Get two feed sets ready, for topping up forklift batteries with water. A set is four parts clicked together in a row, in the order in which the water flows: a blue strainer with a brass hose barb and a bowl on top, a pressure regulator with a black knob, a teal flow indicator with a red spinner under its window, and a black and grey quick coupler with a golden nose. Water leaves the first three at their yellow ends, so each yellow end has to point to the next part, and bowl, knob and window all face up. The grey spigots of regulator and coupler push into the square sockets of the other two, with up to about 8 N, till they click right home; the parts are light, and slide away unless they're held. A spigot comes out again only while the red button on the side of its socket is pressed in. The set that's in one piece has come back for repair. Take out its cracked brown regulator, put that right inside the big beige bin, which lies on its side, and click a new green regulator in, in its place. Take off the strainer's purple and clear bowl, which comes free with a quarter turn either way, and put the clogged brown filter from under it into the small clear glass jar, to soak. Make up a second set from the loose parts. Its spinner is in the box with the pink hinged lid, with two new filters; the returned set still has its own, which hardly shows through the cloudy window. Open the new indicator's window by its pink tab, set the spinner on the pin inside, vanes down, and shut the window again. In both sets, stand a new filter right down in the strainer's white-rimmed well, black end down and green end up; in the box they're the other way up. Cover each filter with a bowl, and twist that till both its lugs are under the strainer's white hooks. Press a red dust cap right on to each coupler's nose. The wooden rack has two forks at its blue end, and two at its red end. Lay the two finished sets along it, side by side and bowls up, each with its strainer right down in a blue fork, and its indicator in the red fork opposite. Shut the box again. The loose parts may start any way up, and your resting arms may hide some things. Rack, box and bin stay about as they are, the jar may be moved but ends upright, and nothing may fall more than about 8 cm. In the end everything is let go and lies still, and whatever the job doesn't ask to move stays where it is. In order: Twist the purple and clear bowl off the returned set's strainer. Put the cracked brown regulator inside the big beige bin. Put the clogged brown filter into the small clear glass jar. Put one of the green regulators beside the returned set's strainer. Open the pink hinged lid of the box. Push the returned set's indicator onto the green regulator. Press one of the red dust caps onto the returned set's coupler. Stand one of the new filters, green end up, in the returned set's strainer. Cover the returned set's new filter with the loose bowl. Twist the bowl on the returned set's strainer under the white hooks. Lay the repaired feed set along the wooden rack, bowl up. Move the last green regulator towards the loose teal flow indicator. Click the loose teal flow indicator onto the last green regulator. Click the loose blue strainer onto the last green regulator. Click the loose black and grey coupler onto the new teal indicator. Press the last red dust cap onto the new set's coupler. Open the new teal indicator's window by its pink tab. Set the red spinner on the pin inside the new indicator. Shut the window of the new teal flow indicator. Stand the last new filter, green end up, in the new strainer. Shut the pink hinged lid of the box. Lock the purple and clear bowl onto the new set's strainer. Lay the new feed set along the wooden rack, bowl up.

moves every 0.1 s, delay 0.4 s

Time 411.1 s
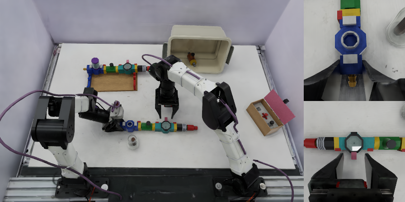C558 R522725366501598482400501501045 L479734359587549499498501400030

R500514502
R500515502
R500515503
R499514503
R499511504
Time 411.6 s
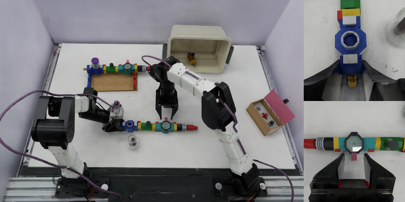C558 R522727366502598481400502501041 L479734359587549499498501400030

R499509503
R500507503
R500506502
R500506502
R501506502
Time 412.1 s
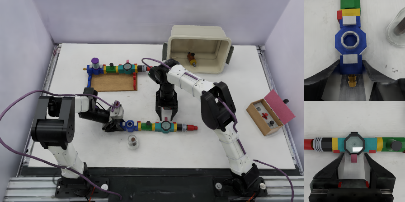C558 R522730366502598481400502501041 L479734359587549499498501400030

R501504502
R500502502
R500500502
hold
hold
